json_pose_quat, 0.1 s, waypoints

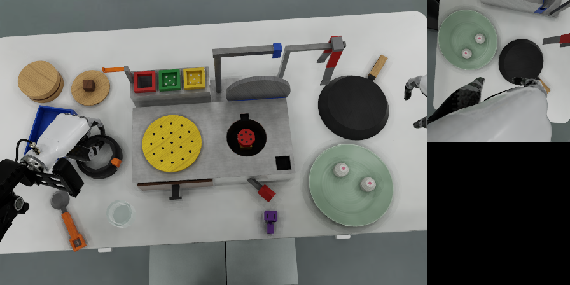R 395 -345 215, 6 19 -98, 98 16 9, 42, tips -1 119 195, 1 178 210, -15 120 159, -37 126 154, -58 132 150. L 437 257 27, 11 -57 -82, 93 -23 29, 8, tips 6 113 199, 7 157 212, 18 115 159, 40 119 155, 62 123 151. Camera 150 -4 866, 30 1 -95, -5 -100 -3
{"right": {"position": [0.395, -0.345, 0.215], "rotation": [0.040, -0.641, -0.761, -0.091], "gripper": 0.042, "thumb": [-0.001, 0.119, 0.195], "index": [0.001, 0.178, 0.210], "middle": [-0.015, 0.120, 0.159], "ring": [-0.037, 0.126, 0.154], "little": [-0.058, 0.132, 0.150]}, "left": {"position": [0.437, 0.257, 0.027], "rotation": [0.277, 0.774, 0.555, -0.125], "gripper": 0.008, "thumb": [0.006, 0.113, 0.199], "index": [0.007, 0.157, 0.212], "middle": [0.018, 0.115, 0.159], "ring": [0.040, 0.119, 0.155], "little": [0.062, 0.123, 0.151]}}

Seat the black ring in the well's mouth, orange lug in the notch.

{"right": {"rotation": [0.041, -0.637, -0.765, -0.090], "gripper": 0.048, "thumb": [-0.001, 0.120, 0.194], "index": [0.001, 0.177, 0.211]}, "left": {"position": [0.438, 0.257, 0.057], "rotation": [0.277, 0.773, 0.558, -0.121], "gripper": 0.000}}
